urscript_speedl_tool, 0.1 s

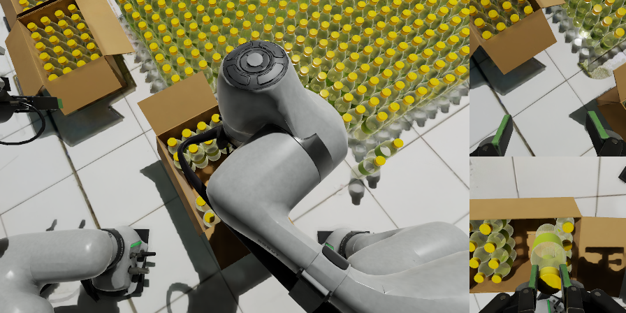R 9 563 165, -1 100 0, 49 0 -87, 30. L -488 527 295, 0 88 48, 100 0 0, 91. Camera 929, -4 96 28, 100 4 0

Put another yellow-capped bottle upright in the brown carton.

speedl(in_tool([0.014, 0.001, 0.140, 0.00, 0.00, 0.00]), a=5) # right
rq_move(255) # right
speedl(in_tool([0.000, 0.000, 0.000, 0.00, 0.00, 0.00]), a=5) # left
rq_move(0) # left
